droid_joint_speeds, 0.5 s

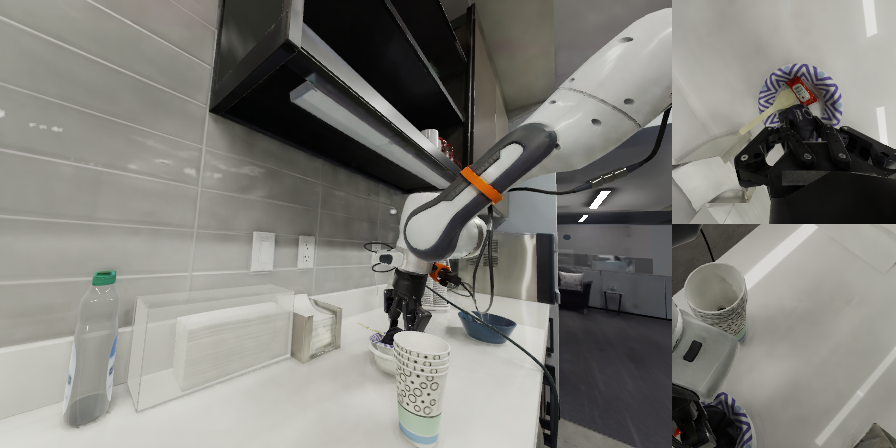R joints 3 19 -8 -114 0 144 -79, 654 -60 84, 20 -5 -98, -95 24 -20, 46. Camera 316 453 299, 76 -65 8, -65 -75 6

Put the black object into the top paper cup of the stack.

[0.07, -0.35, 0.06, 0.08, -0.07, -0.55, 0.14, 0.94]
